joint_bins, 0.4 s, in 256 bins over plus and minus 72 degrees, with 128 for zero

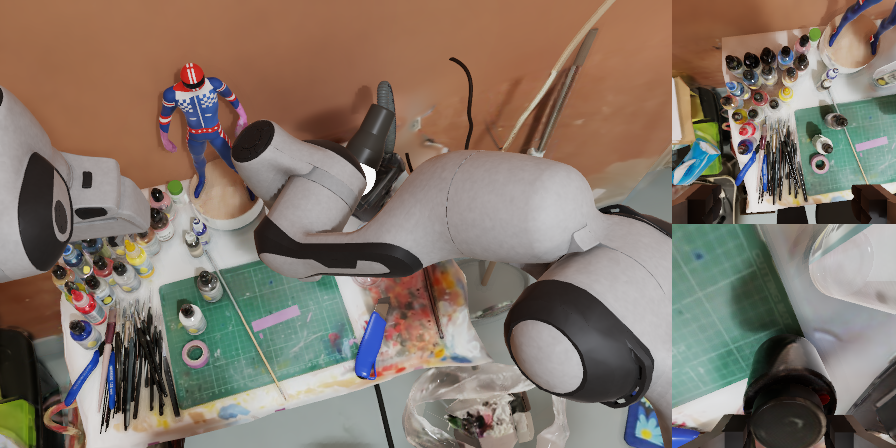R joints 17 53 23 -80 -35 112 21, 580 30 75, -6 -33 -94, 97 -24 2, 40. L joints 18 -5 -13 -132 -2 129 51, 500 354 296, 1 -1 -100, 1 -100 1, 75. Camera 104 76 1020, 46 -6 -88, -13 -99 0

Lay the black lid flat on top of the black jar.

128 128 128 128 129 127 127 170 128 128 128 128 128 128 128 255
